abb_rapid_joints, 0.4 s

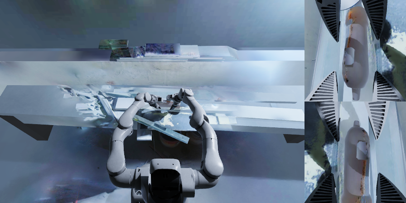R joints 35 -8 -132 -28 56 -6 46, 732 -105 83, 30 24 -92, 95 -6 30, 103. L joints -24 11 96 -34 -21 4 -42, 739 2 85, 37 -39 -84, -90 6 -42, 90. Camera -145 35 1451, 55 2 -83, 1 -100 -2
T_ROB_R: MoveAbsJ [35.0,-7.8,-132.5,-28.2,55.8,-5.6,46.0], vmax, fine, tool0;
T_ROB_R: g_MoveTo 102.5;
T_ROB_L: MoveAbsJ [-23.7,11.2,96.5,-34.0,-21.0,3.8,-41.9], vmax, fine, tool0;
T_ROB_L: g_MoveTo 90.2;

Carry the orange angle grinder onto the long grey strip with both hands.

T_ROB_R: MoveAbsJ [35.3,-7.5,-133.0,-27.8,56.2,-5.3,46.1], vmax, fine, tool0;
T_ROB_R: g_MoveTo 104.5;
T_ROB_L: MoveAbsJ [-23.7,11.1,96.5,-33.8,-21.0,3.6,-42.0], vmax, fine, tool0;
T_ROB_L: g_MoveTo 91.4;
